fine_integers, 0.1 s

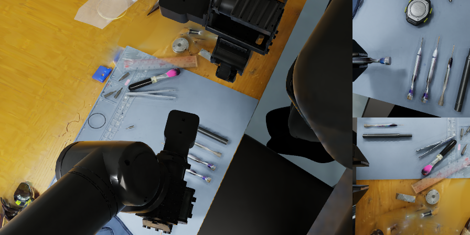R 268 -158 111, 0 0 -100, 14 -99 0, 27. L 228 102 48, 0 0 -100, -94 -35 0, 9. Camera 147 192 962, 17 -25 -95, -83 -56 0
26786,-15799,11073,31337,2189,-28,2693,22845,10196,4844,-25798,17919,35,869

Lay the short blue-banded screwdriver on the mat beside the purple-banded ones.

26787,-15818,11079,31330,2210,-15,2784,23023,9640,4961,-24170,20009,34,0
